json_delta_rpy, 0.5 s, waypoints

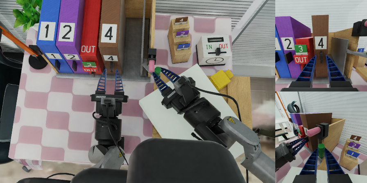R 398 -18 178, 72 67 -21, 68 -73 0, 20. L 404 138 140, 99 1 15, 0 -100 0, 32. Camera 96 33 1106, 25 1 -97, 5 -100 0

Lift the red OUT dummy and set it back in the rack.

{"right": {"position": {"x": 1.3, "y": -3.6, "z": 0.0}, "rotation": {"roll": -0.2, "pitch": 0.0, "yaw": -0.5}, "grip": 0.08}, "left": {"position": {"x": -30.4, "y": 30.1, "z": -30.4}, "rotation": {"roll": -0.2, "pitch": 4.2, "yaw": -0.5}}}
